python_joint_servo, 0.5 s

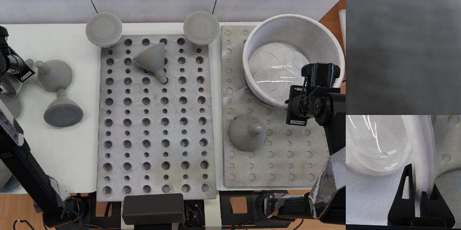R joints -5 97 -81 57 1 92, 304 -357 115, 26 -4 -97, -96 11 -26, 10. L joints 15 132 -118 49 8 -114, 477 484 31, 34 20 -92, 69 61 39, 31. Camera 126 -9 868, 20 -1 -98, -2 -100 1
right.servo_j([-0.087, 1.687, -1.415, 0.993, 0.017, 1.607])
right.gripper.move(0.010)
left.servo_j([0.257, 2.304, -2.054, 0.857, 0.133, -1.993])
left.gripper.move(0.031)

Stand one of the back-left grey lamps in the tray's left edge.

right.servo_j([-0.092, 1.688, -1.431, 1.006, 0.023, 1.604])
right.gripper.move(0.057)
left.servo_j([0.244, 2.324, -2.279, 1.057, 0.145, -1.986])
left.gripper.move(0.000)
